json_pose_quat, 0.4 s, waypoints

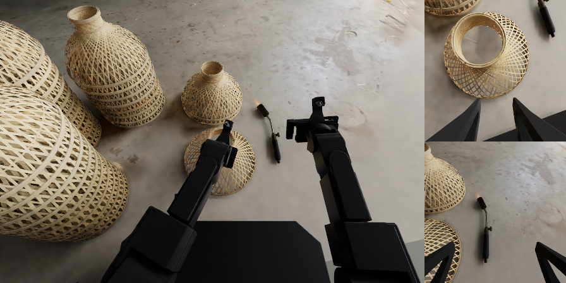R 600 -287 369, 83 -11 -54, -2 -99 17, 99. L 512 -7 291, 40 -15 -90, -34 -94 0, 40. Base. Camera 220 26 888, 50 0 -87, 0 -100 0
{"right": {"position": [0.600, -0.287, 0.369], "rotation": [0.079, 0.877, 0.030, 0.473], "gripper": 0.099}, "left": {"position": [0.512, -0.007, 0.291], "rotation": [0.038, 0.961, -0.170, 0.215], "gripper": 0.040}, "base": [0.000, 0.000, 0.000]}

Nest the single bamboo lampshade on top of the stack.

{"left": {"rotation": [0.040, 0.960, -0.171, 0.216]}, "base": [0.019, 0.002, -0.021]}
